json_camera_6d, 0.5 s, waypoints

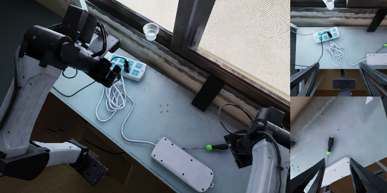R 313 193 659, 6 40 91, 29 87 -40, 60. L -126 -87 596, 27 6 96, 80 54 -26, 98. Camera 798, 0 -43 -90
{"right": {"position": [0.313, 0.193, 0.659], "rotation": [0.956, -0.286, 0.063, 0.286, 0.870, -0.401], "gripper": 0.060}, "left": {"position": [-0.126, -0.087, 0.596], "rotation": [0.538, -0.837, -0.096, 0.800, 0.544, -0.255], "gripper": 0.098}}

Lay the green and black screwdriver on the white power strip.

{"right": {"position": [0.316, 0.178, 0.710], "rotation": [0.999, -0.031, 0.017, 0.036, 0.904, -0.426], "gripper": 0.054}, "left": {"position": [-0.126, -0.087, 0.596], "rotation": [0.538, -0.837, -0.096, 0.800, 0.544, -0.255], "gripper": 0.098}}
